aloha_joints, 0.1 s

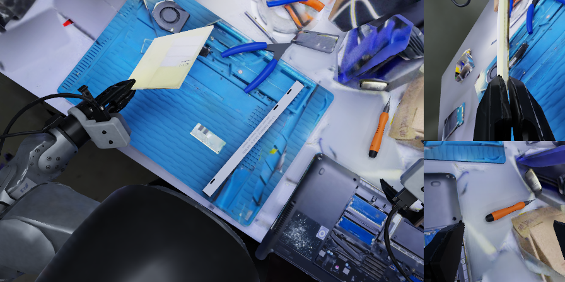R joints -42 -75 47 19 30 -15 49, 321 -211 130, 39 57 -73, 92 -16 36, 79. L joints 44 27 19 -28 19 -20 -7, 190 225 120, 95 -17 -27, -32 -59 -74, 4. Camera 104 9 752, 13 9 -99, 55 -83 0
[0.769, 0.476, 0.326, -0.488, 0.337, -0.347, -0.128, 0.05, -0.735, -1.302, 0.821, 0.326, 0.522, -0.265, 0.850, 0.99]

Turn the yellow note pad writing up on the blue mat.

[0.755, 0.503, 0.339, -0.293, 0.600, -0.582, 0.067, 0.00, -0.735, -1.302, 0.821, 0.326, 0.522, -0.265, 0.850, 1.00]
